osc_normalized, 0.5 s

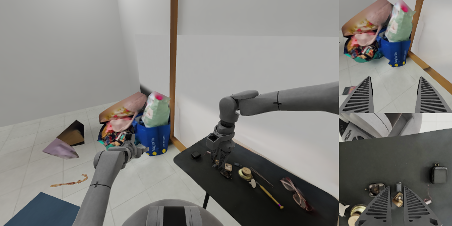R 360 -222 31, -2 0 -100, 82 57 -1, 32. L 517 221 -32, 77 -3 -63, -1 -100 4, 119. Base. Camera -124 24 602, 87 0 -50, 0 -100 1

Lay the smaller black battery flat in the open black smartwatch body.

[0.026, 0.019, 0.025, 0.003, -0.015, 0.005, 0.44, 0.000, 0.000, 0.000, 0.000, 0.000, 0.000, -0.99, 0.000, 0.000, 0.000]
